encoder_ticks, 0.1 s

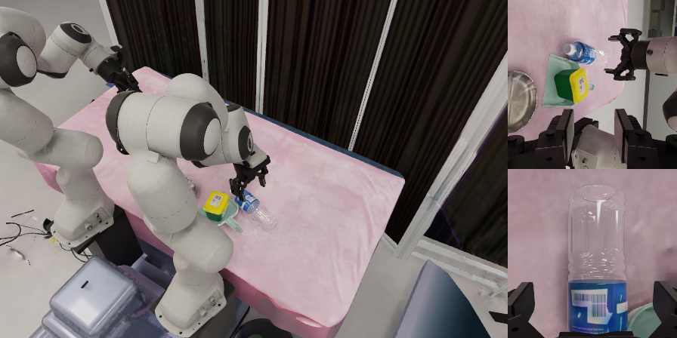R joints -3 -10 18 -161 -21 142 88, 336 -209 112, -5 -30 -95, -98 20 -1, 85. L joints 25 -25 11 -151 -44 88 0, 314 249 322, 5 -86 -50, 3 -50 86, 30. Camera -312 -667 1160, 53 37 -76, 58 -82 0
2010,1931,2253,215,1806,3668,3055,85,2328,1763,2175,332,1551,3052,2044,30

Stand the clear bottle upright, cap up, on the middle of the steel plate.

1997,1947,2256,210,1786,3676,3065,85,2328,1763,2175,332,1551,3052,2044,30
